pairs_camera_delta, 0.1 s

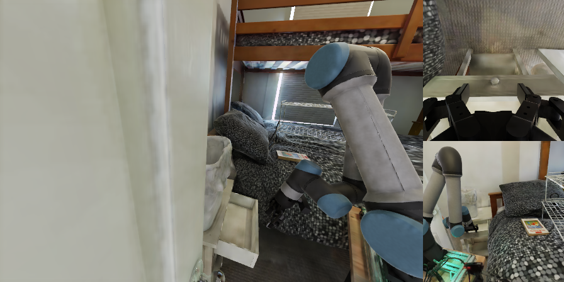R 251 337 683, -37 84 39, -26 31 -91, 68. Camera 456, 4 -94 -34

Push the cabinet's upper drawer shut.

position x=-6 y=+11 z=+6 rotation rx=+0.1 ry=+0.1 rz=-0.4 grip=-2
